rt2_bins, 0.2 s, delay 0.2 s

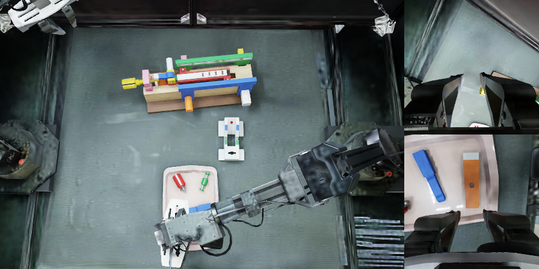R -196 41 46, -1 1 -100, -99 12 1, 32. L 273 296 240, 12 -8 -99, 51 -85 13, 22. Camera -180 -17 993, 25 -1 -97, 1 -100 1

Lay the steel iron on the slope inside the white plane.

0 128 128 124 128 128 128 121 128 128 128 128 126 128 165
